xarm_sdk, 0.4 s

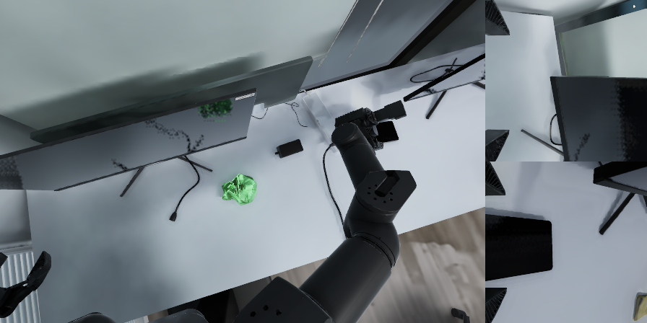R 338 -802 25, -6 -71 -71, -100 9 0, 104. L 271 336 197, 80 -21 -56, -25 -97 1, 108. Camera 198 -231 871, 20 -7 -98, -28 -96 1
right.set_servo_cartesian([337.9, -801.8, 25.1, -179.9, -45.2, -95.4])
right.set_gripper_position(821)
left.set_servo_cartesian([270.7, 335.9, 196.5, 179.1, -55.7, -13.8])
left.set_gripper_position(850)

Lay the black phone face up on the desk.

right.set_servo_cartesian([337.3, -802.6, 12.3, -180.1, -45.3, -95.4])
right.set_gripper_position(820)
